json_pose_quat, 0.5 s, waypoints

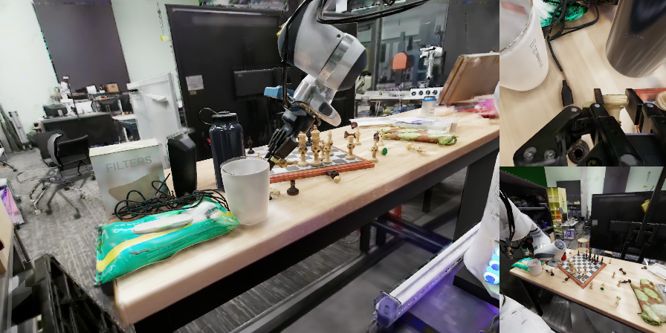R 424 238 78, 26 58 -77, 91 -41 0, 30. Camera -70 582 273, 82 -48 -31, -53 -84 -9
{"arm": {"position": [0.424, 0.238, 0.078], "rotation": [0.184, -0.791, -0.511, -0.281], "gripper": 0.030}}

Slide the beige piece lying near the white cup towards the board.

{"arm": {"position": [0.343, 0.191, 0.094], "rotation": [0.239, -0.688, -0.644, -0.235], "gripper": 0.000}}
